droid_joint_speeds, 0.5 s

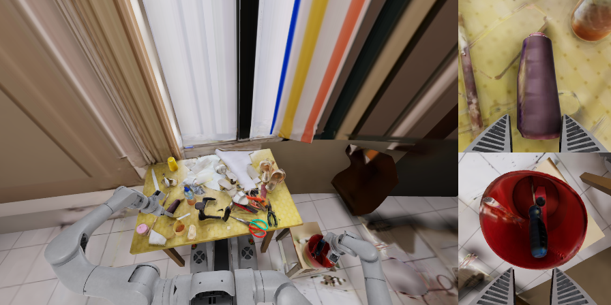R joints -157 -49 78 -113 -50 62 55, 220 -642 3, 29 -24 -93, 64 77 0, 45. L joints -58 75 153 -110 -95 60 -8, 458 336 30, 19 -21 -96, -48 -87 9, 60. Camera -77 -61 1121, 69 -3 -72, -6 -100 -3

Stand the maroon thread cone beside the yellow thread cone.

[0.00, 0.00, 0.00, 0.00, 0.00, 0.00, 0.00, 0.62, 0.37, -0.73, -0.21, 0.44, -0.38, 0.14, -0.05, 0.50]
